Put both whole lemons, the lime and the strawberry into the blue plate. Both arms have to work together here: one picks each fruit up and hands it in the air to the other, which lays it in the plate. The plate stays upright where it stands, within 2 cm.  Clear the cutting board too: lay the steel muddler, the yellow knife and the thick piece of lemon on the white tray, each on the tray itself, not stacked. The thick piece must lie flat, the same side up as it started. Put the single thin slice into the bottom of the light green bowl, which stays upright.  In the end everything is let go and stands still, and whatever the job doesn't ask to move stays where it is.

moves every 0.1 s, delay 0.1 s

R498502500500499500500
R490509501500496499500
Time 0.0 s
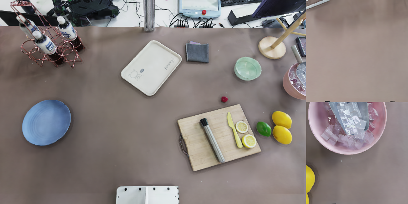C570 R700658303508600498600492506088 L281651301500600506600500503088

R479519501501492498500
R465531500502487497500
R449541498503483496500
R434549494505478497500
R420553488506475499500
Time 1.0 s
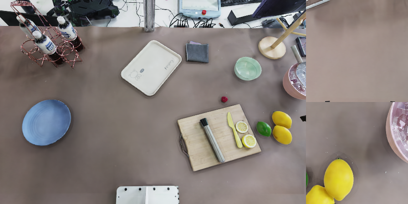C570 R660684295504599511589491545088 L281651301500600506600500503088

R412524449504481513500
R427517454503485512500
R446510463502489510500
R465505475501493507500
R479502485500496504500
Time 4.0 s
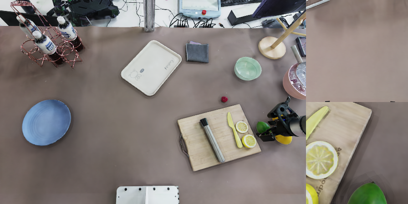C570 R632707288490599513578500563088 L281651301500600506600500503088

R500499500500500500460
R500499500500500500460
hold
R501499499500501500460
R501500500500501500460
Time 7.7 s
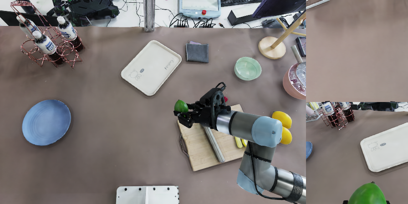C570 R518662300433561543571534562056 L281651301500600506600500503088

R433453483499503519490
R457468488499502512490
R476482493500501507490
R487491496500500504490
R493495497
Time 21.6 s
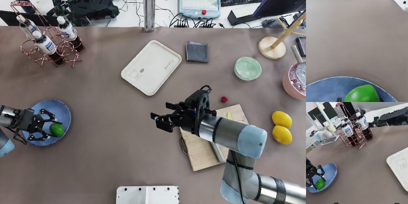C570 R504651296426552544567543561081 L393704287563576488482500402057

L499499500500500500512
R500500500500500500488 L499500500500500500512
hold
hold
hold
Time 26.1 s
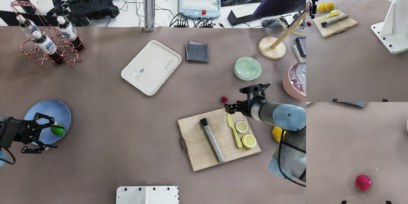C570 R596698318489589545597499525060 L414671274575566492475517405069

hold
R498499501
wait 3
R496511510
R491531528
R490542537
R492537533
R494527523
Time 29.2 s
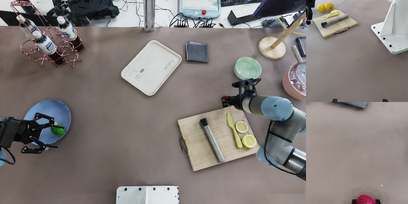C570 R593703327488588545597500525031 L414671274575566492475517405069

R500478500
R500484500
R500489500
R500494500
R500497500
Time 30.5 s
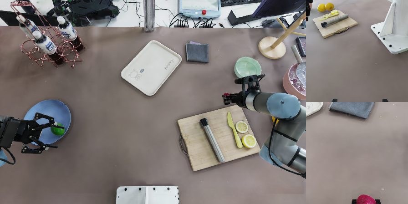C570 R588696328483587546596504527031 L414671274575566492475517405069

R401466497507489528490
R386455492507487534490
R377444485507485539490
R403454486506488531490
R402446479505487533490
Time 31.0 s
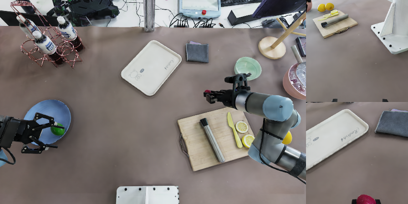C570 R555683326449571548585533541031 L414671274575566492475517405069

R402438472505486535490
R398426463505484540490
R420439468503487532490
R424433463503485534490
R430430458502484534490
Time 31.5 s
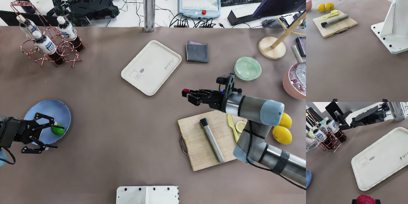C570 R528664317421545542562558554031 L414671274575566492475517405069

R433425452502483537490
R439423449502483537490
R449426449501483535490
R460435453501485531490
R471446460501487525490
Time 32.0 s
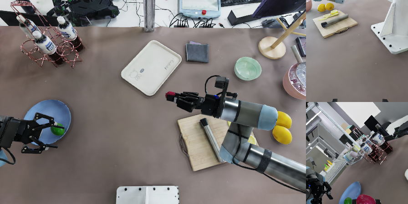C570 R512643305406515529531572562031 L414671274575566492475517405069

R480461470500490519490
R488475480500494512490
R493486488500496507490
R496493494500498504490
R497497497
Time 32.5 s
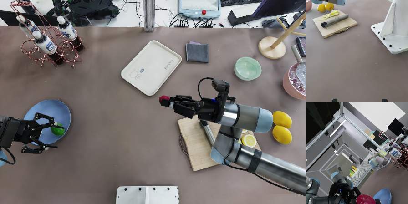C570 R508634298402500521514575565031 L414671274575566492475517405069

R498499498
R498500498
R498501499
hold
hold
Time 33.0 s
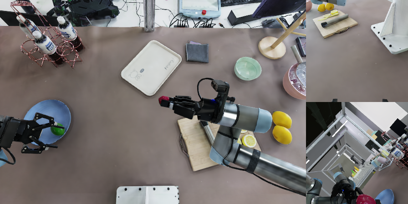C570 R507634297402499521513575565031 L414671274575566492475517405069

hold
L505500504501501499500
L519499513503503495500
L542497526507505489500
L569492540511507482500
L596483552514509475500
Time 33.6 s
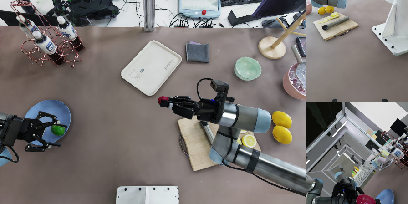C570 R507634298402499521513575565031 L422671279579560492473524407069

L620472559517511469500
L599474547513509474500
L611462546514511471500
L618450543514512469500
L595457532511509475500
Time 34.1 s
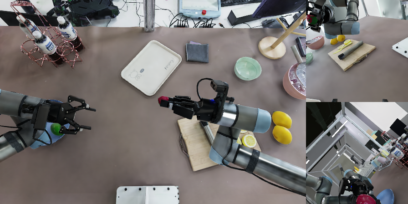C570 R507634298402499521513575565031 L455662294593536490473545415069

L603445530512510473500
L603437525511510472500
L603431521511511471500
L593432516510510473500
L572443510508508479500
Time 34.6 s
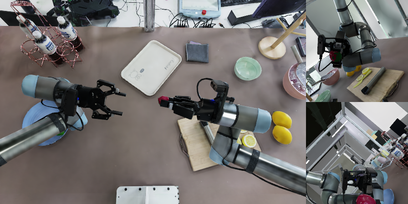C570 R507634298402499521513575565031 L483646301598512483479560423069

L548460505505506486500
L528476503503503492500
L515487501502502495500
L508493500
L504496500
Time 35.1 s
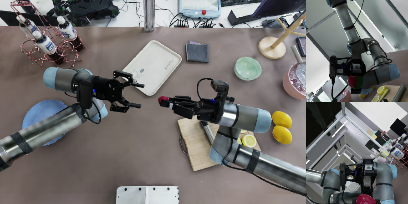C570 R507634298402499521513575565031 L494636302598501479484566426069

L503498500
L502499500
hold
hold
hold
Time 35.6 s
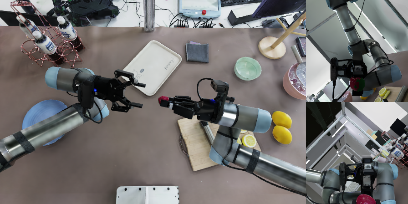C570 R507634298402499521513575565031 L495636302598500479484566427069

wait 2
L516498495
L547494485
L563491479
L557491481
L541493485
L524495491
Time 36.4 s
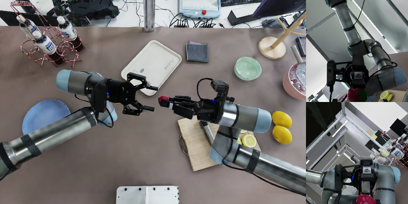C570 R507634298402499521513575565031 L508635298598501479484566427069

L512497495
L506498498
L503498499
hold
hold
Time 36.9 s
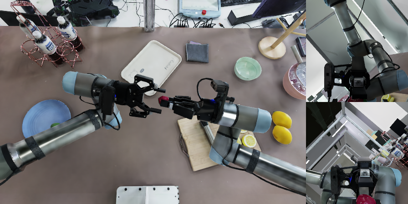C570 R507634298402499521513575565031 L511634297598501479484566427069

hold
hold
L499500500500500500460
L499500500500500500460
L499501500500500500460
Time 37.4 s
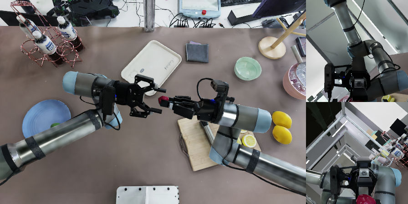C570 R507634298402499521513575565031 L511634297598500479484566427069

hold
L499501500500500501460
L499501501499500501460
L499502499499500501470
L499502499499500501470
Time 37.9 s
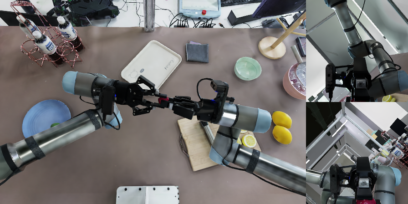C570 R507634297402499521513575565031 L511633297598500479484566427031

L499502499500500500470
L499502499
L499502499
L499502499
L499502499
L500502499
L500502499
L500502499
L500502499
R501499500500500500540 L500502499
R501499501500500500540 L500502499
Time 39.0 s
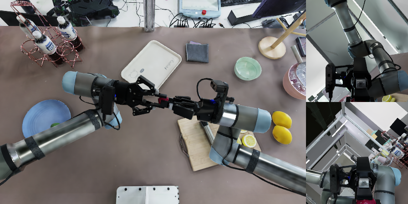C570 R507634297402499521513575565031 L511633297598500479484566427031

R501499500500500500540 L500502499
R501499500500500500540 L500502499
R501499500500500500540
R501499500500500500539
R500499500500500500525
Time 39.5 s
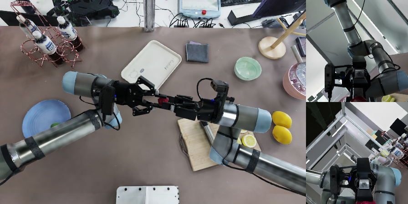C570 R507634297402499521513575565071 L511634297598500479484566427031

R500500500500500500517
R500500500500500500516
R500500500500500500507
hold
hold
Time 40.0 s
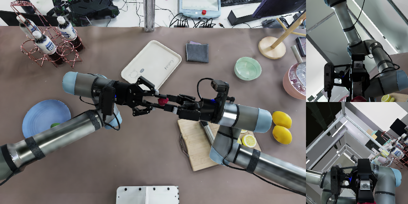C570 R507634298402499521513575565088 L511634297598500479484566427031

L492507505500499503490
L469527517499497511490
L432555534498495522490
L385583550495491534490
L397572544496492530490
L419554532496494522490
L388563535493491528490
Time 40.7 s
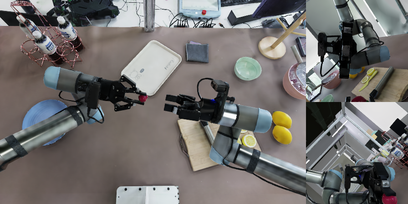C570 R507634298402499521513575565088 L488652307596525485473558423031

L412547525494493521490
L360565530489489531490
L386549522491491524490
L341559518485487531490
L375543511488489524490
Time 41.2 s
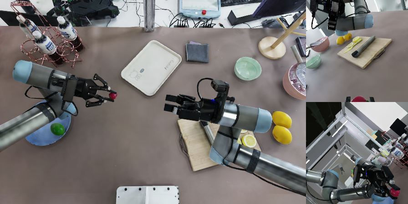C570 R507634298402499521513575565088 L455669316587548490467543416031

L338546502482485529490
L375532498486488521490
L350532487481485524490
L387521487485489517490
L373519478482486518490
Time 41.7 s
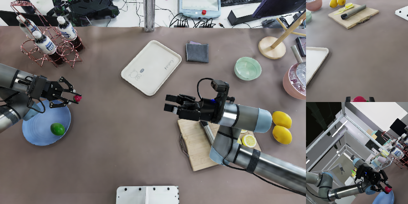C570 R507634298402499521513575565088 L412682316573568492471520407031

L378514472482486516490
L395510472484487513490
L425505478488490509490
L454502486493494505490
L476500492496497503490
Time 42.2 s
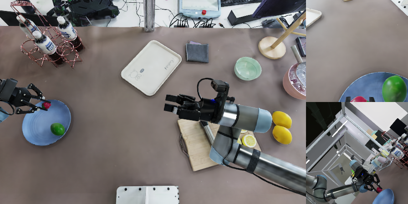C570 R507634298402499521513575565088 L382686309564576489481502402031

L489499497
L495499499
L498498500
hold
hold
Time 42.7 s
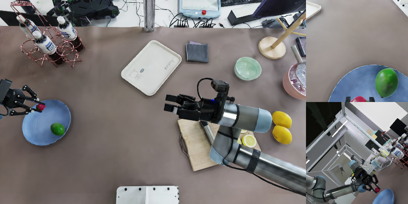C570 R507634298402499521513575565088 L379686308563577488482500402031

hold
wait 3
L505507501500498501490
L514522502500494505490
L524542501500489511490
L529559497501485516490
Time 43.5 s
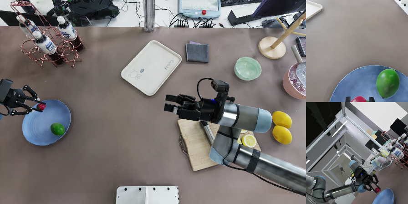C570 R507634298402499521513575565088 L381688309562578490485500401031

L528566493501484519490
L521559491502487518490
L513542492501491514490
L507526494501495509490
L503514496501497505490
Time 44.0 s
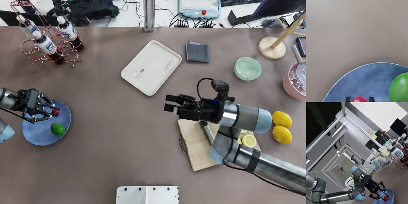C570 R507634298402499521513575565088 L388704307549587499498500400031

L501507497
L500504498
L500503499
L500502499
hold
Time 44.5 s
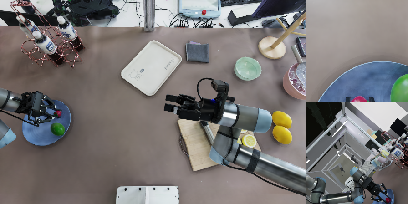C570 R507634298402499521513575565088 L388706307547588500500500400031

hold
hold
L500499500499501500514
L500499500499501500512
L500499500499501500512
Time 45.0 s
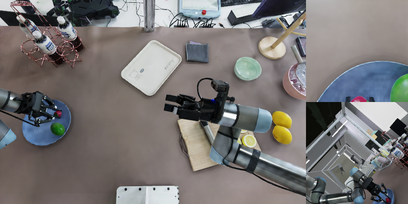C570 R507634298402499521513575565088 L388706306547588500499500400031

L500499501500500500512
L499494501500500500511
L498488501
L498482501
L497478500
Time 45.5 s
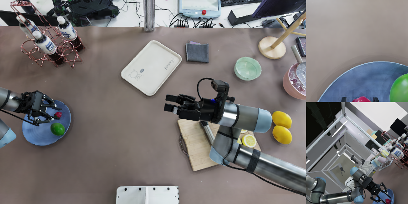C570 R507634298402499521513575565088 L388704307547588499499500400043

L497476500
L497476500
L497475500
L498478499
L498484499
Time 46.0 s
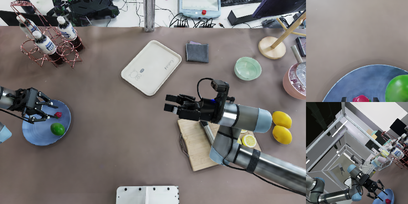C570 R507634298402499521513575565088 L387697307547588499499499400043

L499490499
L499494499
L500497500
hold
hold
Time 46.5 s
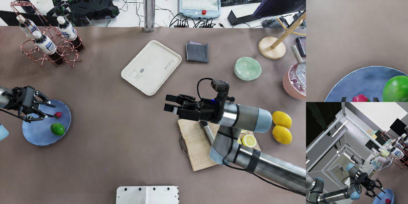C570 R507634298402499521513575565088 L387695307547588499499500400043

hold
R506504500500501498500
R522513499499502494500
R546525497498505488500
R575538495497508481500
R602546490496510475500
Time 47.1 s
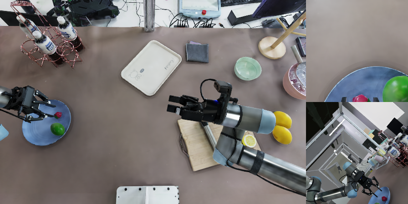C570 R513637297403505523519575563088 L387695307547588499499500400043

R624549485495512469500
R602538486496510475500
R611533481495510473500
R615527477495510472500
R622522472494511470500
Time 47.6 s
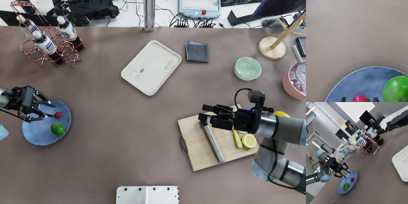C570 R546650293411533532546569556088 L387695307547588499499500400043

R620516470494511470500
R605509471495510473500
R581504476496507479500
R553501484497505486500
R531500490498503491500
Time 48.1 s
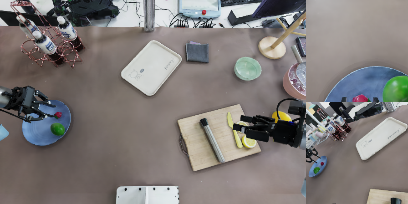C570 R577654285427557538568556547088 L387695307547588499499500400043

R516500494499501495500
R508500497
R504500498
R503500499
hold
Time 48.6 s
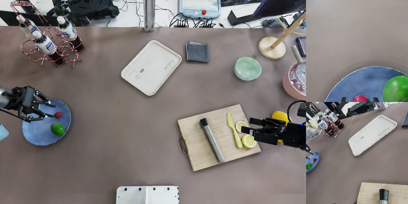C570 R581654283430560538571553546088 L387695307547588499499500400043

hold
hold
R517516499499502495500
R565556494495506481500
R634599483492511463500
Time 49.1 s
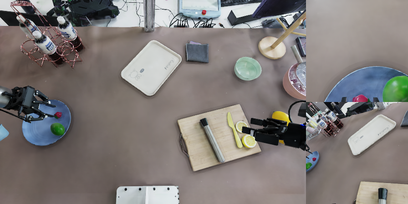C570 R586658283434565538575550544088 L387695307547588499499500400043

R626592483492510465500
R603571485494508472500
R641575472492508464500
R610555477494506472500
R650561465492507463500
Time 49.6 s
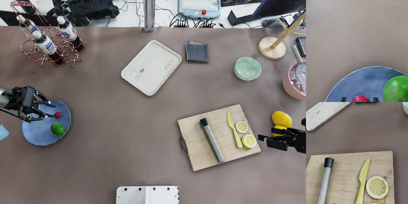C570 R620681277461584538590526534088 L387695307547588499499500400043

R618544471494505471500
R614536471494504473500
R579522479496503481500
R552513486497502488500
R529507492498501493500
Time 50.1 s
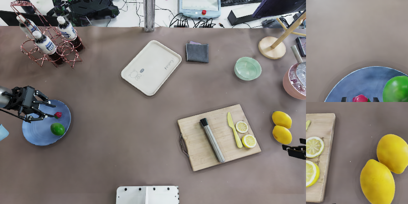C570 R652692269487593533596503529088 L387695307547588499499500400043

R515504496499500497500
R507503498
R504502499
R502501500
hold
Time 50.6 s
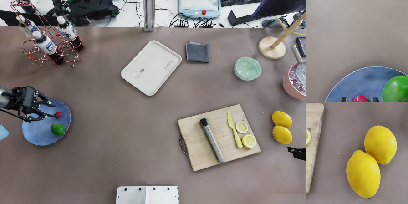C570 R656693268490594532596500529088 L387695307547588499499500400043

hold
hold
R498500501
R498500501
R498500500
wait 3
R495514513500502500500
R486537539500506500500
R482548553500508499500
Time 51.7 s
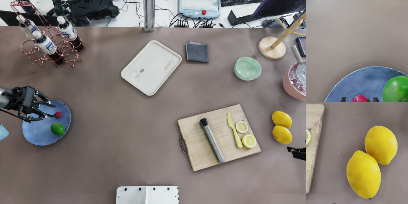C570 R655695270490594533596500528088 L387695307547588499499500400043

R485542547500507499500
R489529535500505499500
R495516521
R499508510
R501504505
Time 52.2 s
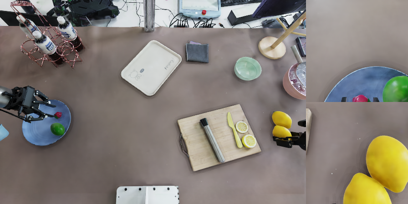C570 R651705281492594533597500523088 L387695307547588499499500400043

R502502502
R502501501
hold
hold
hold
